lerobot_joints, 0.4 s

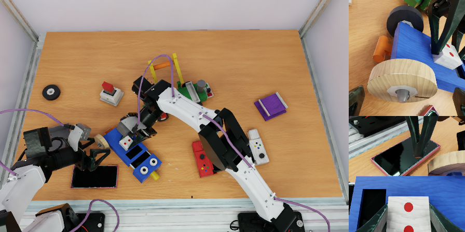R joints 44 147 123 -63 -61 -91, 252 147 66, -59 64 -49, 71 70 7, 36. L joints 14 69 22 -18 50 29, 237 237 70, 45 -68 -58, -56 -72 41, 88. Camera 0 -3 863, 40 -1 -92, -1 -100 1
{"right_j1.pos": 43.6, "right_j2.pos": 146.9, "right_j3.pos": 123.0, "right_j4.pos": -62.6, "right_j5.pos": -60.9, "right_j6.pos": -90.7, "right_grip.pos": 39, "left_j1.pos": 14.5, "left_j2.pos": 69.0, "left_j3.pos": 21.7, "left_j4.pos": -18.2, "left_j5.pos": 50.4, "left_j6.pos": 29.3, "left_grip.pos": 96}

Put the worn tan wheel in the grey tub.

{"right_j1.pos": 43.6, "right_j2.pos": 146.9, "right_j3.pos": 123.0, "right_j4.pos": -62.6, "right_j5.pos": -60.9, "right_j6.pos": -90.7, "right_grip.pos": 22, "left_j1.pos": 13.7, "left_j2.pos": 70.6, "left_j3.pos": 21.4, "left_j4.pos": -14.1, "left_j5.pos": 49.7, "left_j6.pos": 27.0, "left_grip.pos": 95}
